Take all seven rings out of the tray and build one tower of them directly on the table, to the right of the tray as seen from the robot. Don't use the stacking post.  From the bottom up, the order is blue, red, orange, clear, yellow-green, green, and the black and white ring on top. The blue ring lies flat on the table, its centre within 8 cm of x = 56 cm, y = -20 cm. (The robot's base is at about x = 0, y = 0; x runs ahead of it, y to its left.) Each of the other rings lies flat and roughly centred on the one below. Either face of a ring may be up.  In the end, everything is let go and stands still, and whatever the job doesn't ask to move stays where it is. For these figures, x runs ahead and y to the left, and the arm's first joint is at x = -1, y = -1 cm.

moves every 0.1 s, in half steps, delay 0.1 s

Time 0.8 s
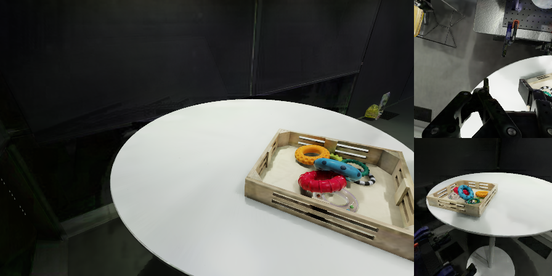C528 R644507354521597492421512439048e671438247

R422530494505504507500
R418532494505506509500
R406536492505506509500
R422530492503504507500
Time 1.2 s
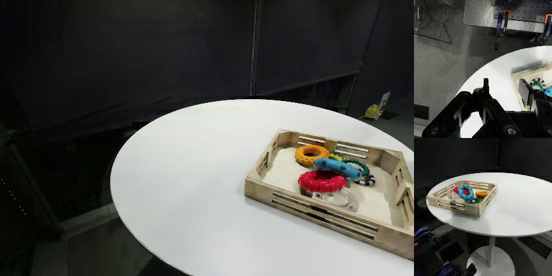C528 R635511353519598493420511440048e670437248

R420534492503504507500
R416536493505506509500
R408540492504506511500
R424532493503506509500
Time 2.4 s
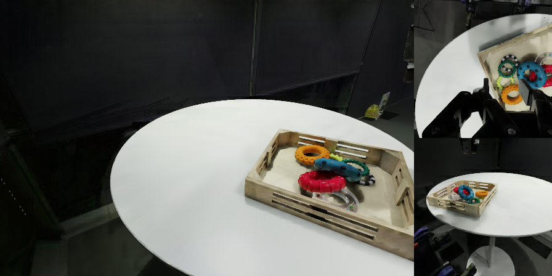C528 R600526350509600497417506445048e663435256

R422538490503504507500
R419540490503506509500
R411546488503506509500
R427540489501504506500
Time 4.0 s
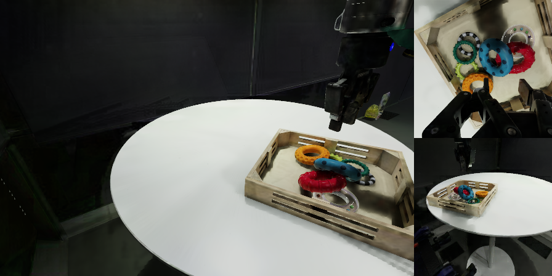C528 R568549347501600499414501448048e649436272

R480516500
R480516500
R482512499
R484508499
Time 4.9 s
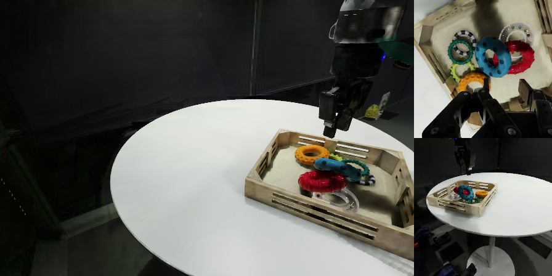C528 R566552347501600499414500449048e648436274

R494500501
hold
hold
hold
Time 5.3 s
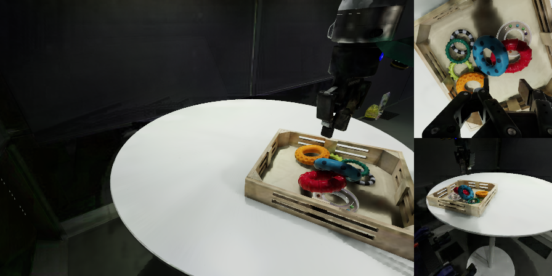C528 R565552346500600499414500449048e647436274

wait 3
R509506506491502506500
R516514511479504515500
R519522509468504521500
R520528512461504526500
R517530507457504527500
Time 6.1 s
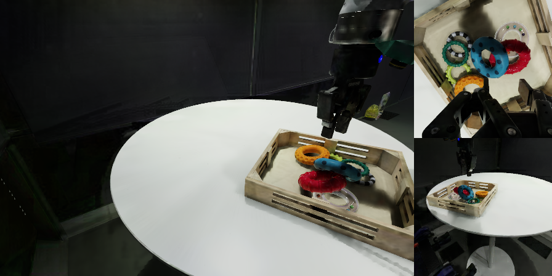C528 R566554347494599491413491452048e647437276

R510528500454504529500
R503526494454502529500
R497524491454502529500
R494526489456502529500
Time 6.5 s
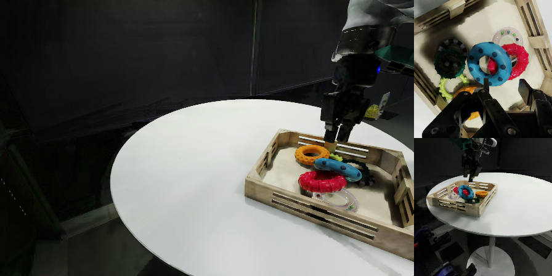C528 R569559348482594472414471459048e645438283

R490528486458502529500
R487530483470502523500
R483530483481500515500
R479526480488498510500
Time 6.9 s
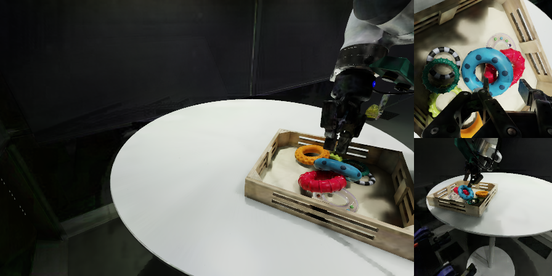C528 R569565346472586457416456468048e643441290

R478520478492498509500
R477514480497498508500
R477514482499500508500
R478512484501500508500
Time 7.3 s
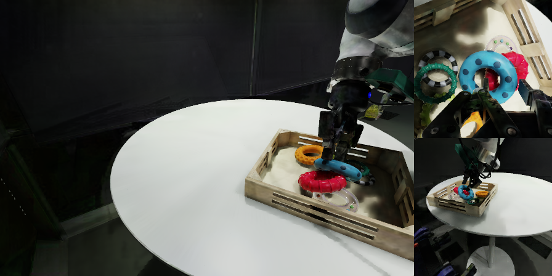C528 R567569344471584453417454469048e641442293

R482512485501500508500
R488510488501500508500
R490508488499500506500
R494504491499500506500
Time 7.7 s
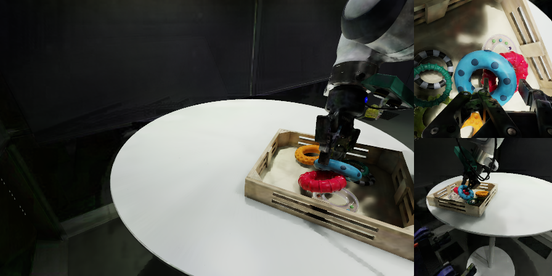C528 R566571342471583453417454468048e639443294

R494500491501500506500
R493498493501500506500
R493496493501500506500
R493496493501500506500
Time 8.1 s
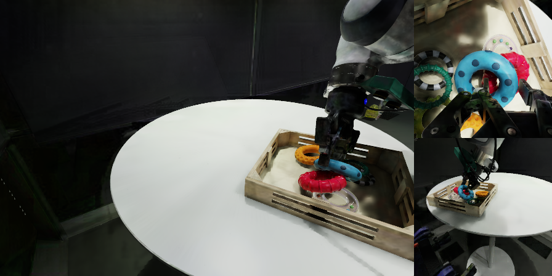C528 R565572342471583453417454468048e639443294

R495498493501502506500
R499498494
R501498494
R503494496500500500460
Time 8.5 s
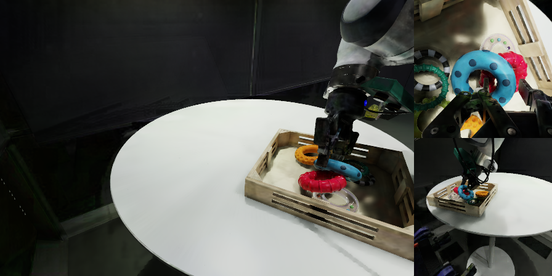C528 R564572342469583453418451469048e639443294

R502492498500500500460
R502492498500500500460
R502494498500500500464
R502496498500500500471
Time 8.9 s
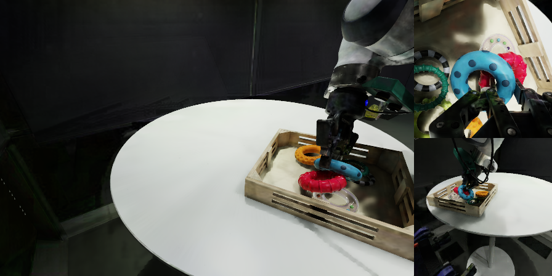C528 R564572341468583453419451469030e639443294

R500498498500500500471
R500500500500500500471
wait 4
R496480501
R492458501
R498428512505500495490
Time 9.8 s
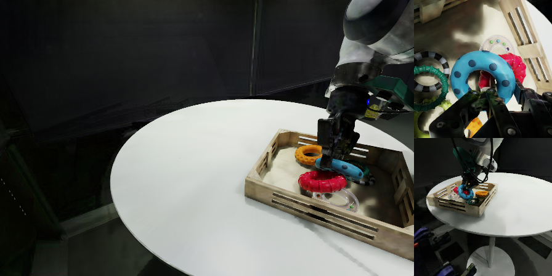C528 R565571341468583454419451469030e640442293

R506402523508500489490
R529412544511500486490
R548432561513500482490
R564458572514500480490
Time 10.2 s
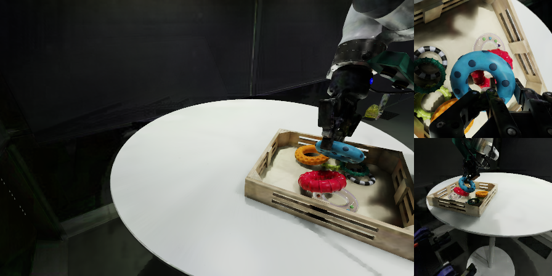C528 R564561344469585457418454466030e643440288

R557482559507500483490
R558498561507502483490
R561508568509502481490
R569512579512500480490
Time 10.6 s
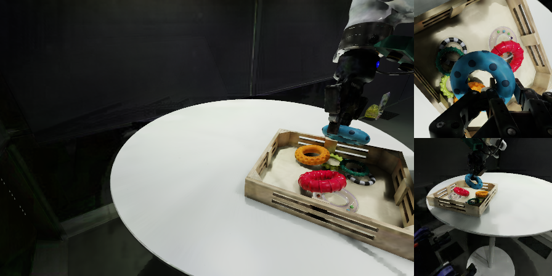C528 R571556352474590464416461463030e645439286

R555510569511502484490
R554516574513502482490
R555524581516502480490
R562530588518502479490
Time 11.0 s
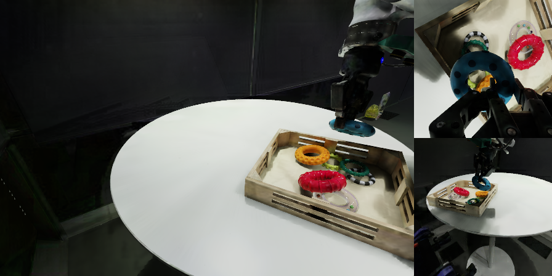C528 R580556361481594470413470461030e646439287

R550528576513502482490
R553530578513502482490
R556532583516502480490
R563536590518502479490
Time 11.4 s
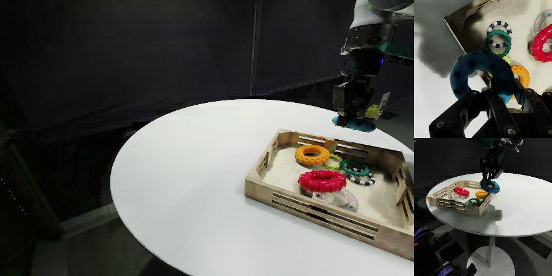C528 R588559370488597478411479459030e646440289

R552530576513502482490
R554534576513502482490
R556536583516502480490
R563540590518502479490
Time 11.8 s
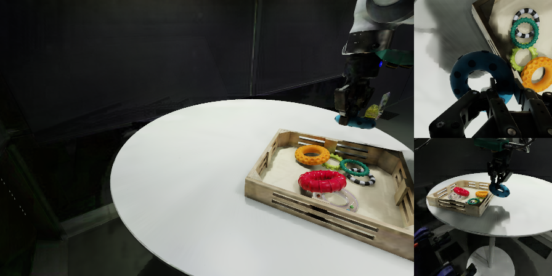C528 R594562377494599484410487458030e646441291

R552534576513502482490
R554536576513502482490
R557538581515502482490
R564542588518502481490
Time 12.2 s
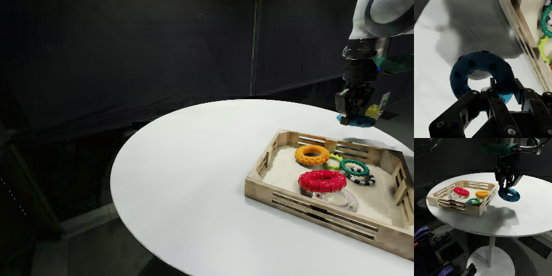C528 R602566386501600492410497457030e645442295

R554538574513502484490
R554542574513502484490
R552540574511502484490
R552540574511502484490
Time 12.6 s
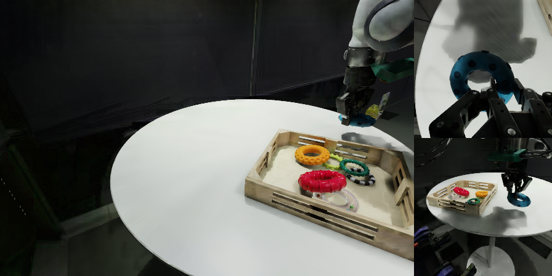C528 R609570394506600499410505458030e644444299

R545536567510502488490
R538538560508502489490
R534536551508500489490
R529536544506500489490
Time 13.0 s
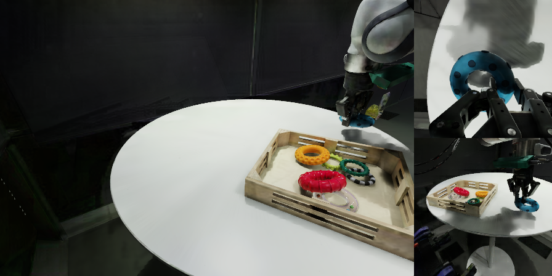C528 R615575402511599504410512458030e642447303

R525532541506500491490
R524530537504502490490
R520524534503502492490
R519524530503502492490
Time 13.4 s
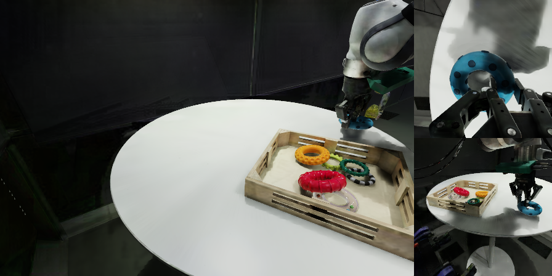C528 R617578404513599506410514459030e641448305

R516526527503500492490
R516528525503500492490
R514528523503500494490
R514524523501500494490
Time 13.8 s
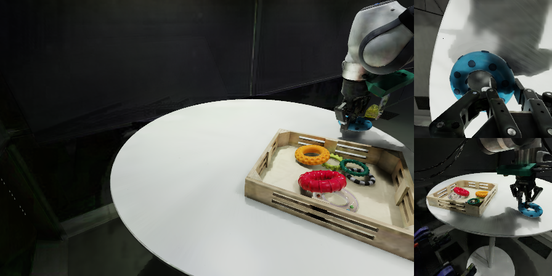C528 R617580405513599506410515459030e641449307

R515518521501500494490
R515514521501502494490
R515512521503502494490
R515512521503502494490
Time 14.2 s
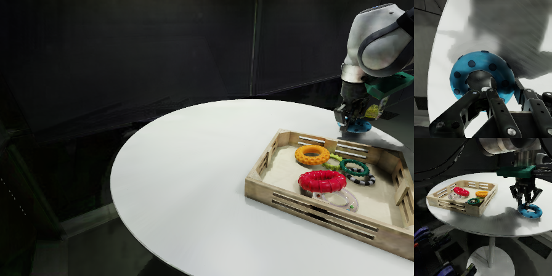C528 R617581405513599506410515459030e640450307

R515512521501500494490
R513512519
R510510514
R505506509
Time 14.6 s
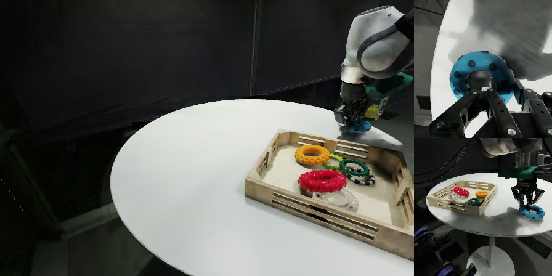C528 R618582407515599507410517459030e640451308

hold
hold
R499494496
R499496494
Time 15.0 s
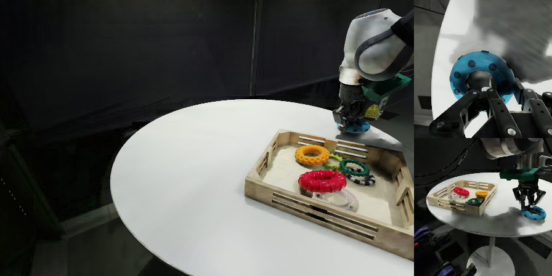C528 R619583408516598507410517459030e639452310

R501496494
R501496492
R501496492
R501496492
R501496494
R499496494
R499496496
R499496496
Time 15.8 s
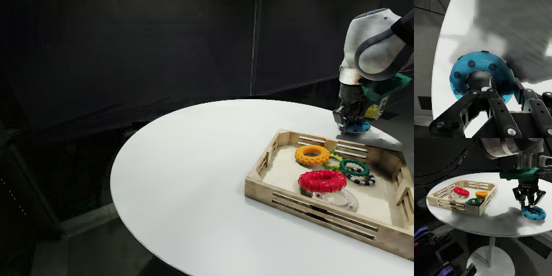C528 R619583408516598507410517459030e639452310

R499496496
R499498496
R499500496
R499502496
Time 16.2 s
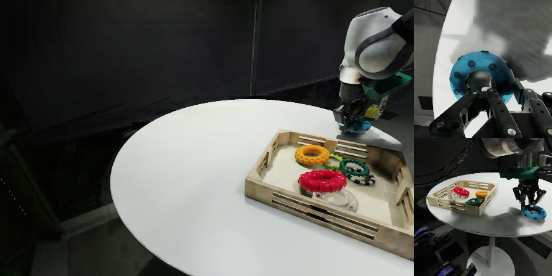C528 R619582408516598507410517459030e640451309

R499502496
hold
hold
hold
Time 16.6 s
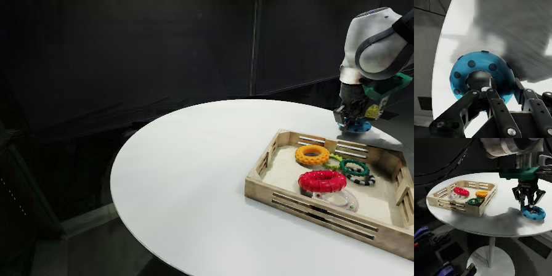C528 R619583407516598506410517459030e640451309

hold
R498504500504500503490
R498506500
R498506500504500503516
R497504504504500503516
R497504506504500503516
R497502506504500503510
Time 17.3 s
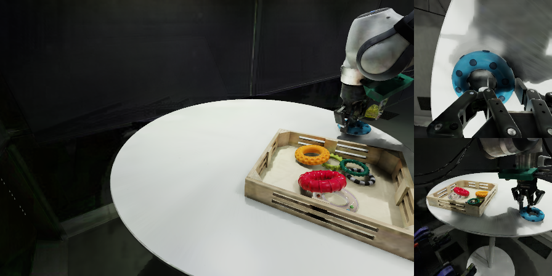C528 R619583407516599506410517459040e640451309

R497504506
R497504504
hold
hold
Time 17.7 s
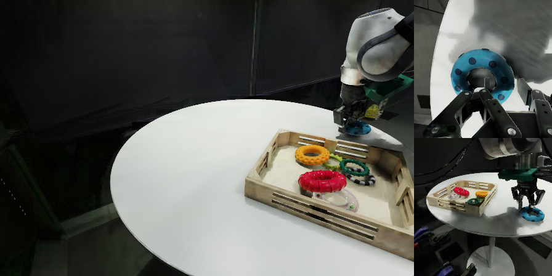C528 R618583407515599508410517459046e640451309

hold
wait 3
R498478500
R494456497
R476436475494502501500
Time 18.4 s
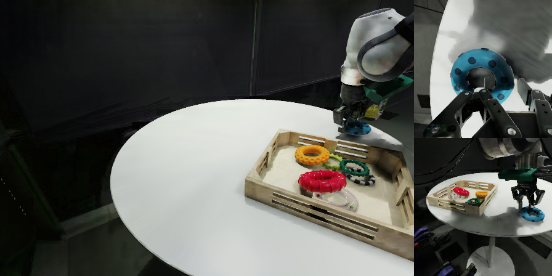C528 R618583407514599508410517459046e640450308

R458424452486502502500
R439432430479502504500
R429446420477502506500
R429460418475500506500
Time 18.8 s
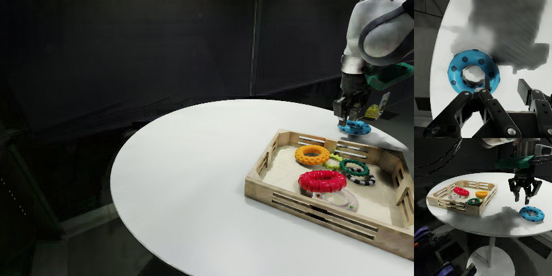C528 R613574402513599504410513459046e641447304

R446476436479500502500
R448482438477500504500
R444484435477502504500
R438482428473502505500
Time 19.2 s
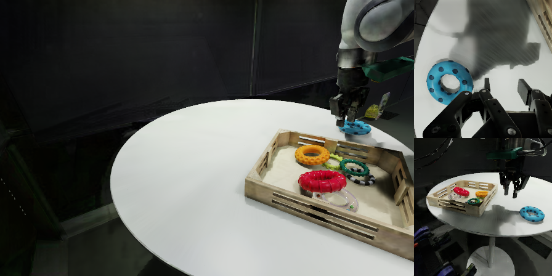C528 R605570392511599495409508458046e641445300

R445482442477500504500
R442480439477500504500
R440482435475500506500
R434482427473502505500
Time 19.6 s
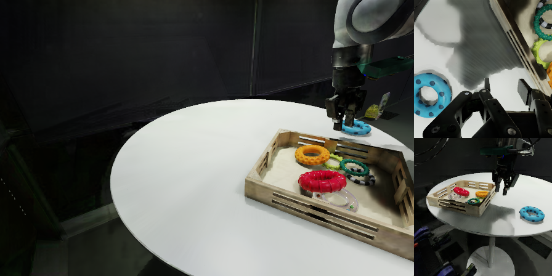C528 R597569383509598484409501459046e640445299

R443482441477500506500
R441484441477500506500
R440486437475500506500
R434488427473500505500
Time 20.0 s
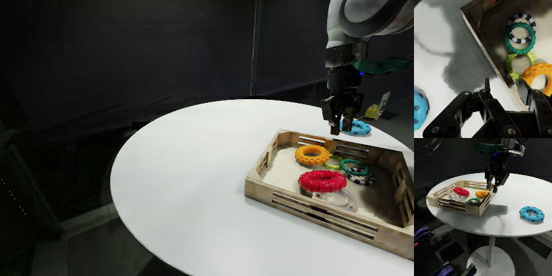C528 R589568373506596474409495459046e639445299

R443490441477500504500
R439494441477500504500
R436498438477502504500
R432500435477502504500
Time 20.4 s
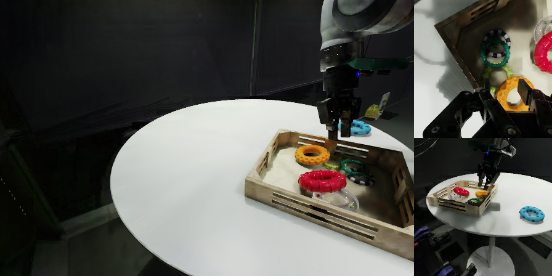C528 R582566363504594465409489460046e638445298

R444502449481502503500
R449504454481502503500
R456506460483502503500
R460506462486502502500
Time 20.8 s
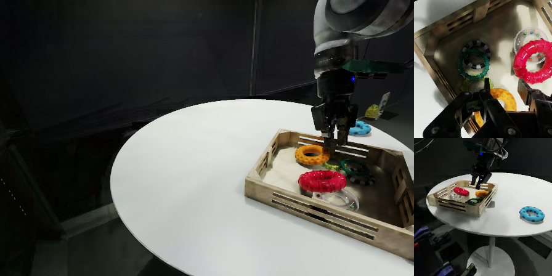C528 R575567355502591458409484462046e636446298

R461506467486500502500
R465504469487500502500
R470504474490500500500
R475506479492500501500
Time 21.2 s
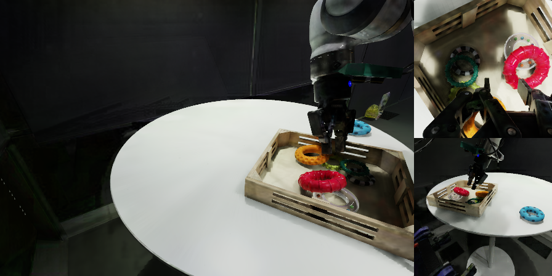C528 R572568350501589455409482462046e635446298

R477508480492502501500
R479510478492502501500
R479512478492502501500
R481510482494502501500
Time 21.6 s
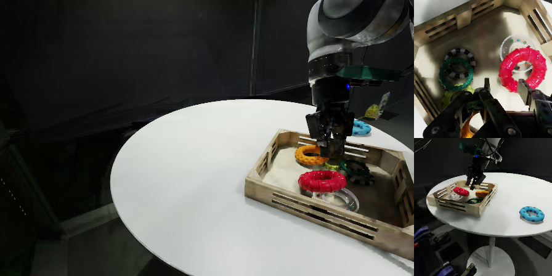C528 R570569348501588453409481462046e634446299

R482506487
R485504491
R485502493
R485502493
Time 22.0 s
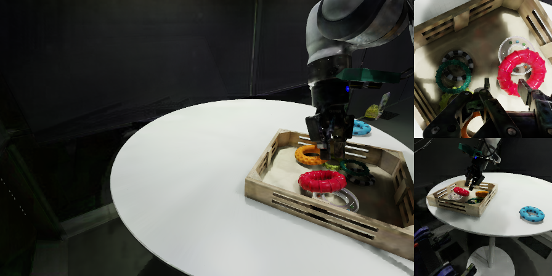C528 R570570347501588453409481463046e634447299

R485502493
R489502496
R492502499
R494502501
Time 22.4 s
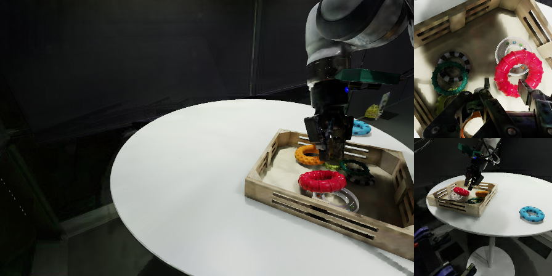C528 R569570346500588452409480464046e634447299

R495500503
R497498506
R499498504
hold
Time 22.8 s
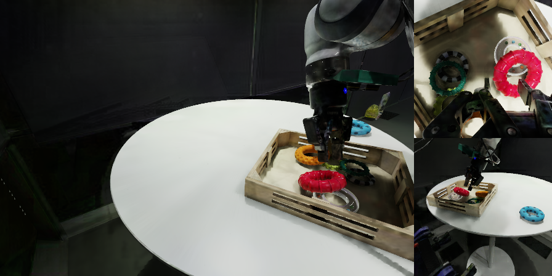C528 R568570346500587451409480464046e633447299

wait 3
R499512492500498498500
R497524483
R498534477
R500542476
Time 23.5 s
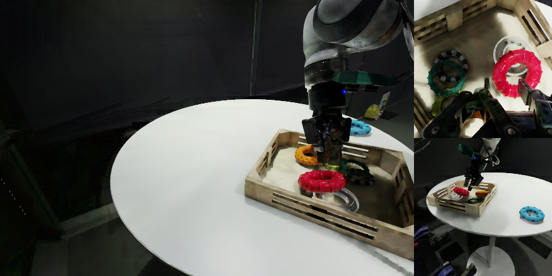C528 R568571346500587451409480464046e633447300

R502542480
R501540482
R501532484
R500526486
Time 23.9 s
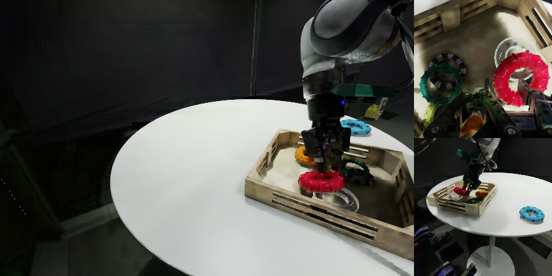C528 R568576343502587450409481463046e631449301

R500520488506500501500
R500516490506500501500
R499512492506500503500
R501508494
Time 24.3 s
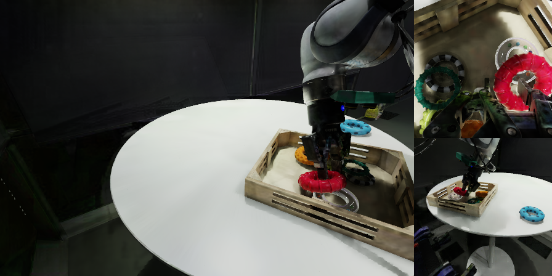C528 R568579341502587450409481463046e630449301

R501506496
R501506496
R501506496
R503504494
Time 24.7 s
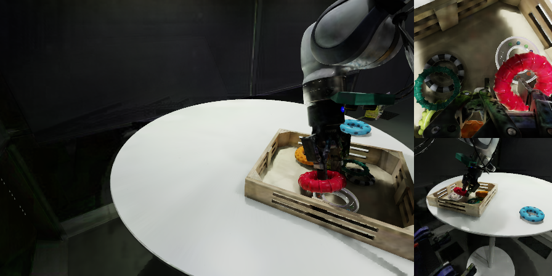C528 R567579341502587451409481463046e630449301

R503500494502500500460
R503494496502500500460
R502492498502500500460
R502492500502500500466
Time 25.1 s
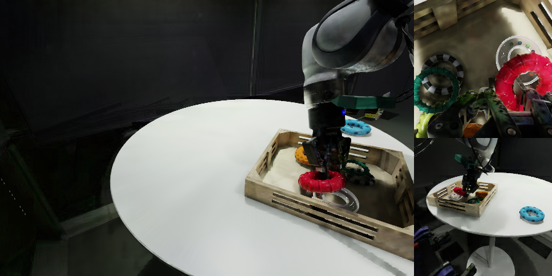C528 R567581341502588452409481463034e630449301

R502494500500500500471
R502498500500500500472
R502500500500500500472
hold
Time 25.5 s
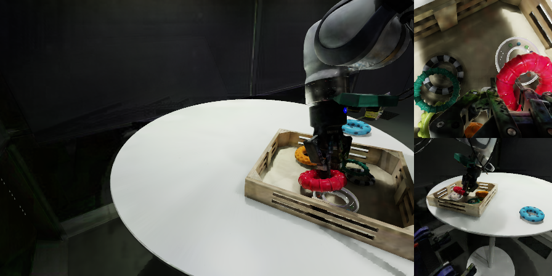C528 R568580341501588453409481463029e631448300

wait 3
R500480502
R500458502
R512432514502500500490
R524410525504500501490
R545416543506500501490
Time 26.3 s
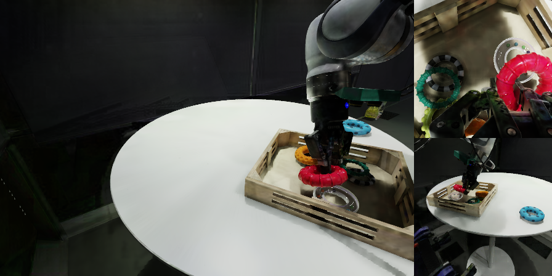C528 R568575342500589454409481463029e633447298

R561430557508498501490
R574450566508498501490
R561472547504496499490
R563486548504494499490
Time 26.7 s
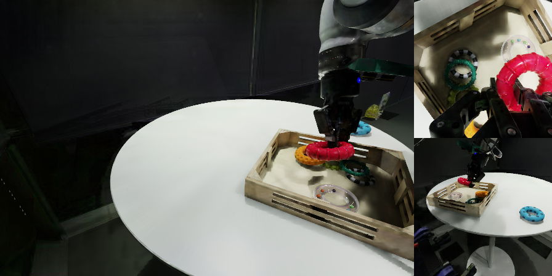C528 R574565350497591458409480464029e638443294

R564492550506494499490
R570492561508494499490
R556494551508494501490
R557494557510494502490
